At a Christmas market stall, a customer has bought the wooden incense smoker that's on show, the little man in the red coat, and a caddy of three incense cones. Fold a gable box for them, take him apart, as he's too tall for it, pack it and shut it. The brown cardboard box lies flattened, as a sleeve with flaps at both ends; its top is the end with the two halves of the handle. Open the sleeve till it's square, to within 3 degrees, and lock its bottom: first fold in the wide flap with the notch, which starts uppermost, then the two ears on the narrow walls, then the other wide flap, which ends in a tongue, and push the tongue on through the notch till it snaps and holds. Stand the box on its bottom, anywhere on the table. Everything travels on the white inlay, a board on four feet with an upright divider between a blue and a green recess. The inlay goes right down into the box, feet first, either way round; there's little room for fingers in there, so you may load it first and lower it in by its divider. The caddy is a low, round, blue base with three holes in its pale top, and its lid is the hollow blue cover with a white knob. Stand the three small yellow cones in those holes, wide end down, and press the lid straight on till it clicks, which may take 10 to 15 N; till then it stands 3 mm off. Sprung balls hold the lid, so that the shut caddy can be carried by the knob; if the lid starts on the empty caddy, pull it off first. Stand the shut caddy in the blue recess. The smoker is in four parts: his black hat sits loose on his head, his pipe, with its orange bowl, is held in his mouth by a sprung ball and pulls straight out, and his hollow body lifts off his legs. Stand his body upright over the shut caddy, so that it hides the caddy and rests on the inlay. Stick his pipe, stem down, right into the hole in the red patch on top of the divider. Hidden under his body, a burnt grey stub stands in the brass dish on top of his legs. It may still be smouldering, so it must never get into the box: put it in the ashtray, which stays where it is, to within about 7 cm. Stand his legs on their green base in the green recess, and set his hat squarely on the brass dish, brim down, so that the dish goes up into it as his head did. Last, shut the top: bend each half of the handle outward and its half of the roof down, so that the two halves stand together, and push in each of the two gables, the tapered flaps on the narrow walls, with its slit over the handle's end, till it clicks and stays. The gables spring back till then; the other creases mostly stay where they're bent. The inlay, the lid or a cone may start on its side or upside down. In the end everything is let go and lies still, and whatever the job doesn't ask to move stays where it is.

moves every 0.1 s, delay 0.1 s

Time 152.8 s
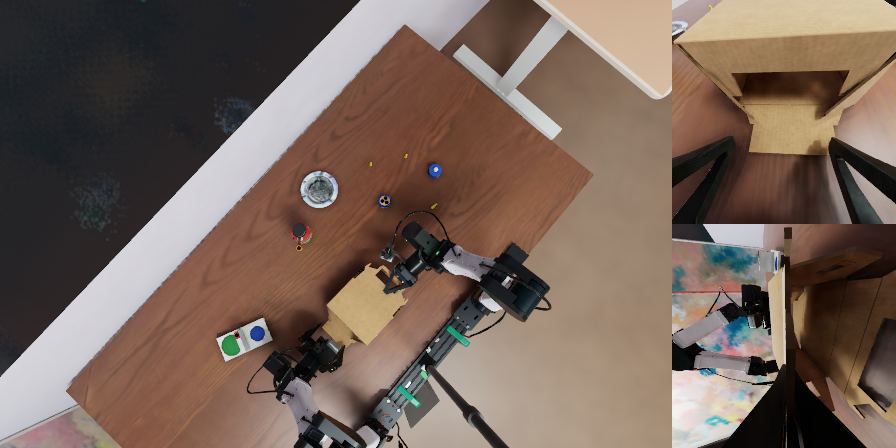C582 R533811246429527435519596518003 L496828215553558562573507432094

L527498512497498495500
R499500499 L524495511498498495500
L521492510498498495500
L516493506498498495500
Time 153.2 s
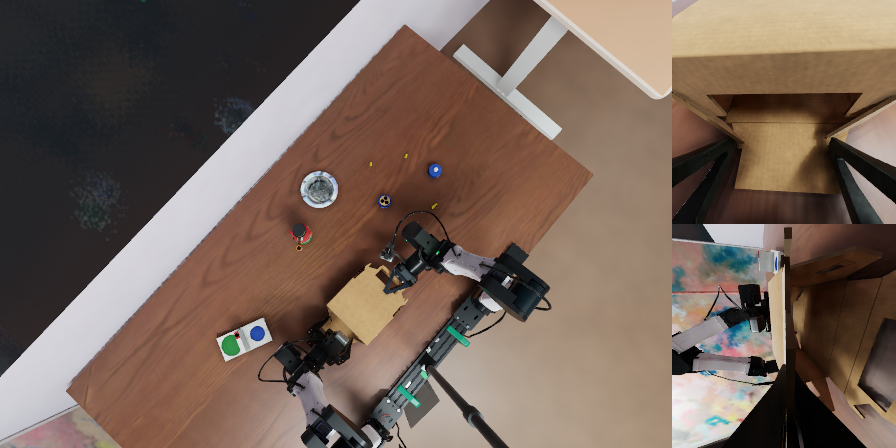C582 R533811246429527435519596518003 L501830219553558561572506431094

R499500498 L516493506499498496500
R499500498 L516494506499499497500
R500500498 L516493505499500497500
R502501497 L513494502499500497500
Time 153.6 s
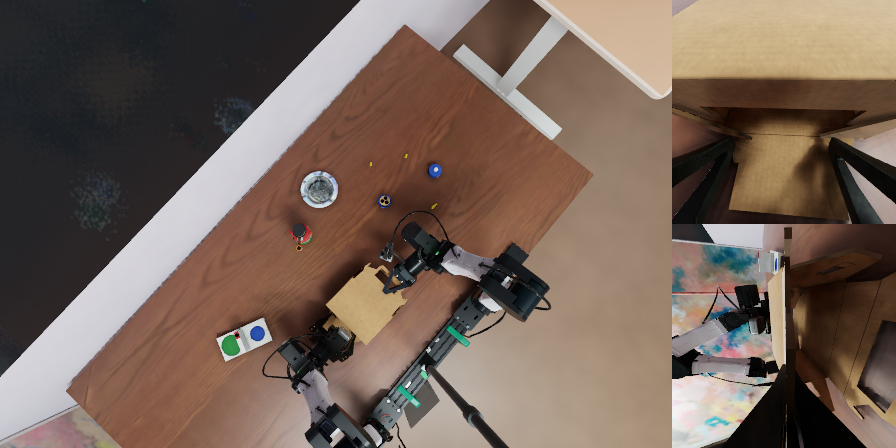C582 R532811246429527435520596518003 L503829221553559561574504432094

R503501496 L511494500
R505501495 L510494500
R506501494 L510494501
R507500493 L510493501
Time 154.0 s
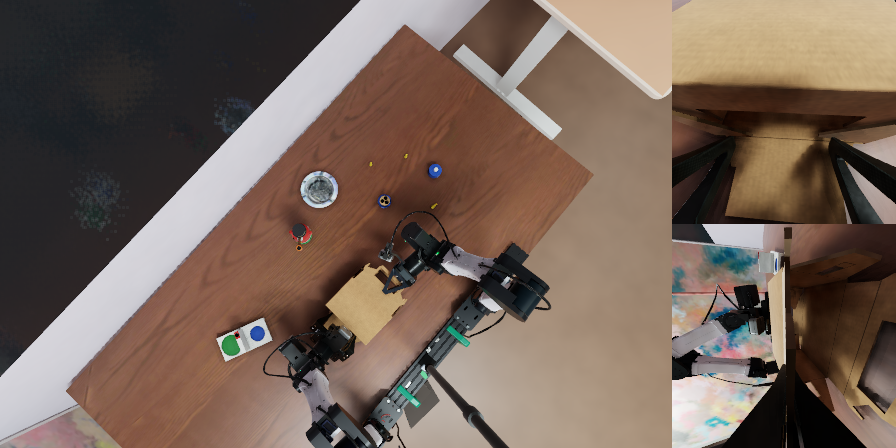C582 R532811246429527435520596518003 L504829222553559561574502433094

R508500492 L508494501
R508500492 L504496501
R507501493 L502497501
R506501494 L501498501
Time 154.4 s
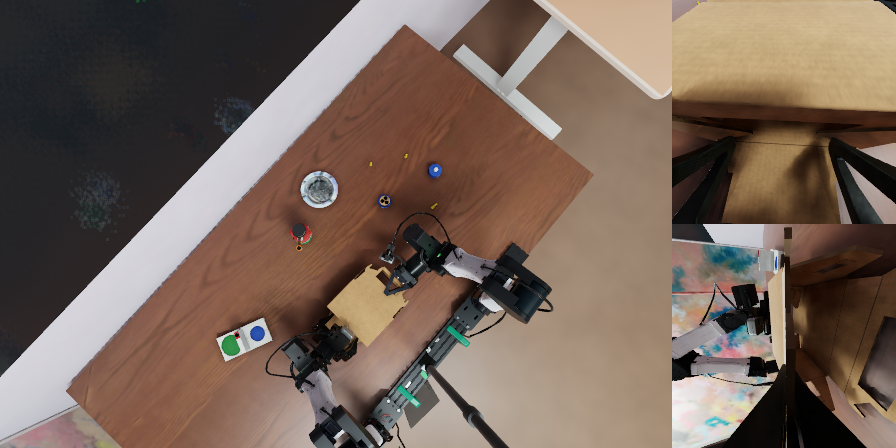C582 R533811245429527435520596518003 L506828222554559560574502433094

R506500494 L501498501
R505500495 L501498501
R505500495 L501498501
R505501495 L501498501
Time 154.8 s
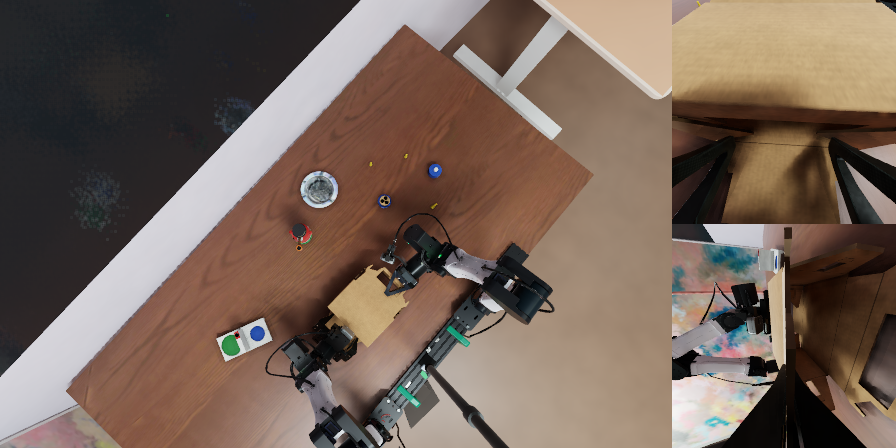C582 R534811244429527435520596518003 L506828222554559561574502433094

R505501495 L501498501
R503501497
R502501498
R501501499
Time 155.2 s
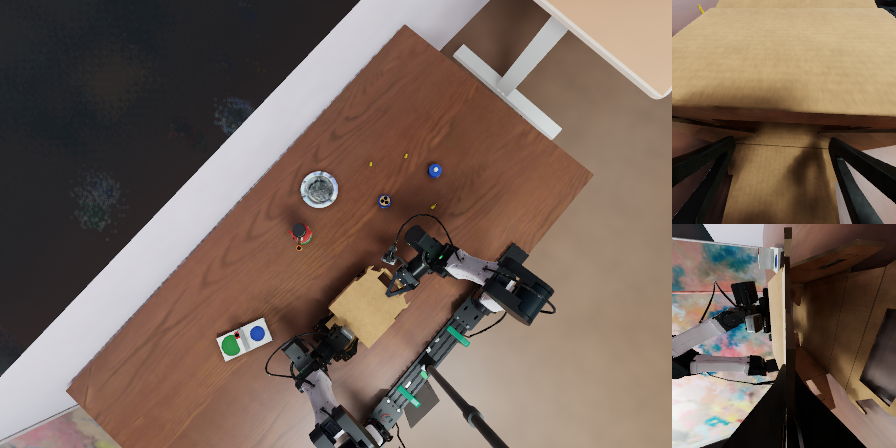C582 R535811244429527435520596518003 L506828222555557561574502433094

R501500499
R501500499
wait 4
L499500497501497499500
L499499494501494498500
R499500500 L496499489500488497500
L494500486498482495500
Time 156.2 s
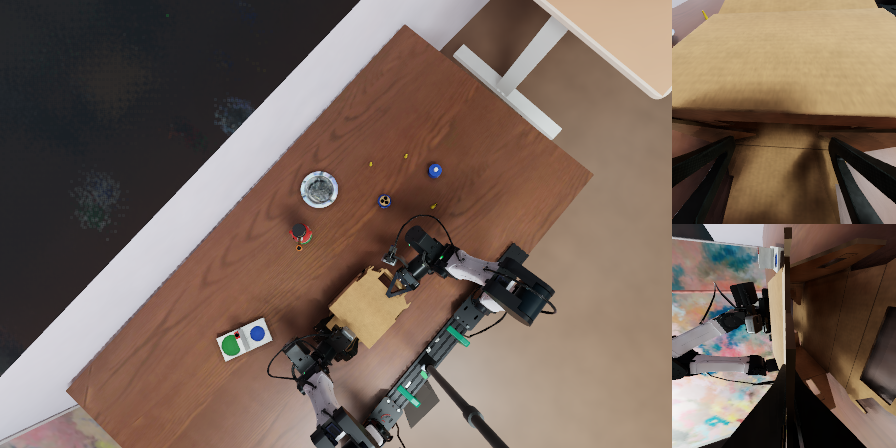C582 R535811243429527435520596518003 L506828222553556564575505434094

R499500502 L492500483496477494500
R500500503 L490501481494473492500
R500501504 L488503480493471491500
R499501504 L487506479492470490500
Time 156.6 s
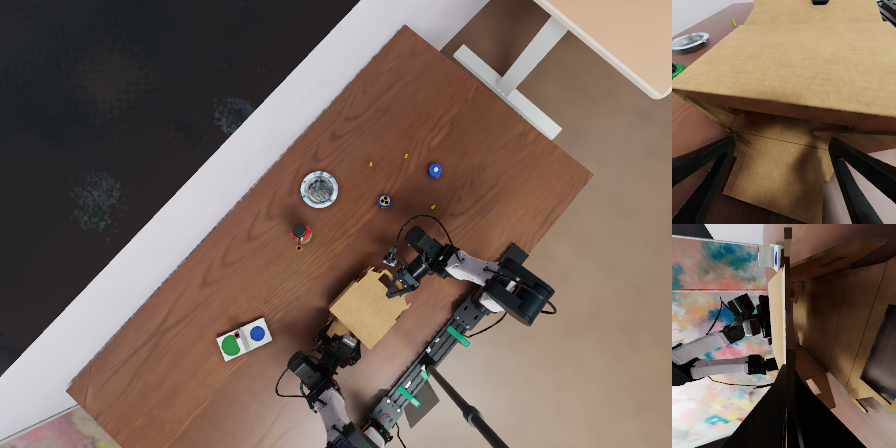C582 R535811243430527434519596518003 L505825218540553575585508449094

R498500505 L488509484491477491500
R498500505 L488510485491478492500
R498501505 L487510486492478494500
R498500505 L488509487493481496500
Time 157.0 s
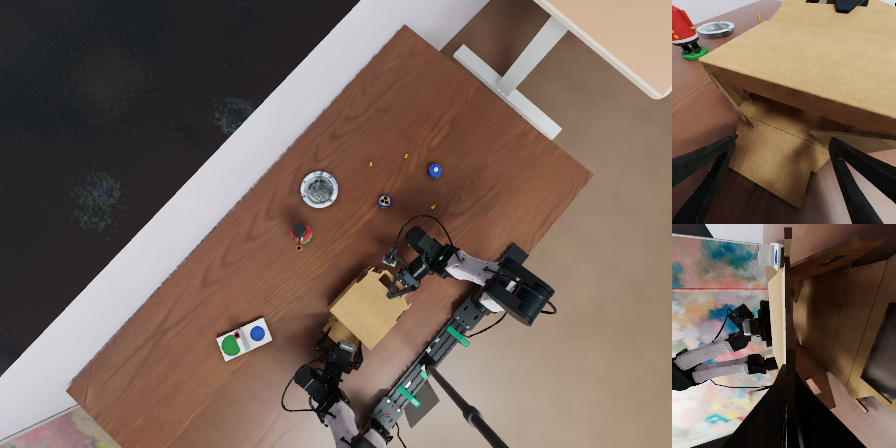C582 R535811243430527434519596518003 L505825214529552581594501466094

R498500505 L488510489493482496500
R498500504 L487510490494483496500
R499500505 L488510491494485496500
R499500505 L489509492494488495500
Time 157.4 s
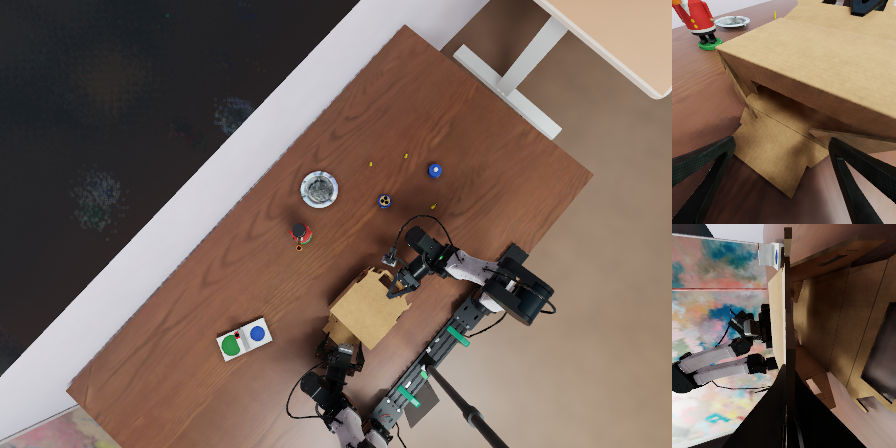C582 R535811243430526434519596518003 L504825212521552583597498477094

R500500506 L489508494494490496500
R501500506 L489507494494491496500
R501500507 L490508494494492496500
R501500507 L489507495495492497500
